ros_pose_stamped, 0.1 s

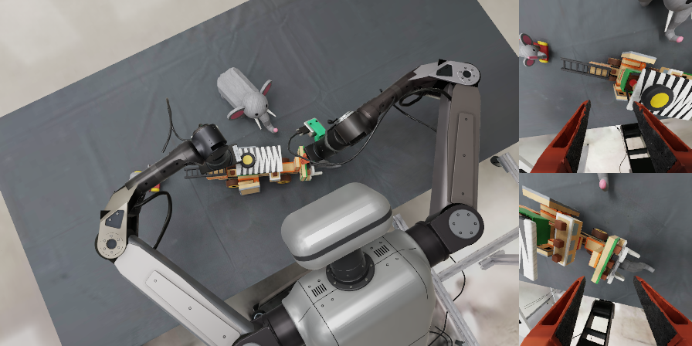R 315 -131 182, 11 26 -96, -3 -96 -26, 66. L 410 112 232, 1 -3 -100, -22 -98 3, 57. Camera 151 139 1281, 18 -10 -98, -49 -87 0
right_pose: {position: {x: 0.3154, y: -0.1306, z: 0.1817}, orientation: {x: -0.990, y: 0.021, z: -0.051, w: 0.131}}
right_gripper: {position: 0.0657}
left_pose: {position: {x: 0.4097, y: 0.1119, z: 0.2323}, orientation: {x: 0.994, y: -0.109, z: 0.005, w: 0.014}}
left_gripper: {position: 0.0567}

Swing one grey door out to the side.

right_pose: {position: {x: 0.3200, y: -0.1214, z: 0.1800}, orientation: {x: -0.992, y: 0.070, z: -0.036, w: 0.098}}
right_gripper: {position: 0.0664}
left_pose: {position: {x: 0.4098, y: 0.1120, z: 0.2324}, orientation: {x: 0.994, y: -0.109, z: 0.005, w: 0.014}}
left_gripper: {position: 0.0582}
